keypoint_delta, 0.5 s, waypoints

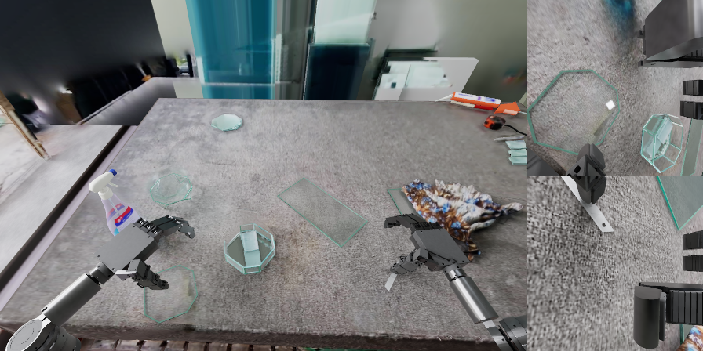R 414 703 401, -34 92 20, -39 5 -92, 122, tips -63 -29 152, -100 -166 147, -77 -187 143, -6 -90 65. L -261 628 334, 35 94 -6, 15 1 99, 123, tips -62 50 146, -92 187 127, -70 213 122, -11 105 32. Base. Camera 730, -1 69 72, 100 1 0

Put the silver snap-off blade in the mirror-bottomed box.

R506501508444501485536501454t498500500i500500500r500500499 L500500500501500505499500496t500500500i500500500m500500500r500500500 B500500500
